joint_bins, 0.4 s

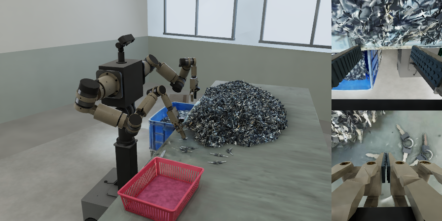R joints 158 -104 29 78 32 -107 -116, 486 -160 57, 45 3 -89, 9 -100 1, 2. L joints -134 -66 122 -118 -57 132 -56, 389 445 87, 3 -2 -100, -3 -100 2, 76. Camera 941 -1742 820, -32 88 -34, 94 34 0

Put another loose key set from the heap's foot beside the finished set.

127 129 130 132 124 122 139 0 128 128 128 128 128 128 128 255
